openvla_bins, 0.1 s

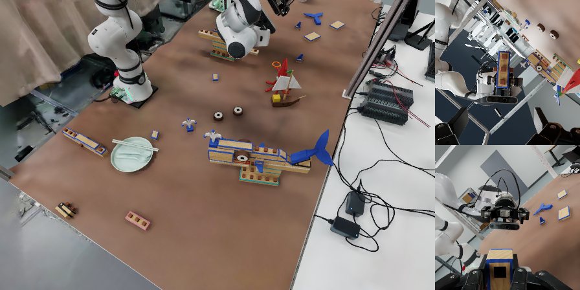R 205 -590 1136, 38 -66 65, 66 69 30, 32. L 294 -712 1230, -48 72 -50, 63 68 38, 86. Camera 901, -1 -57 -82

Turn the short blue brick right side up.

131 123 130 131 128 129 0 128 128 128 128 128 128 249
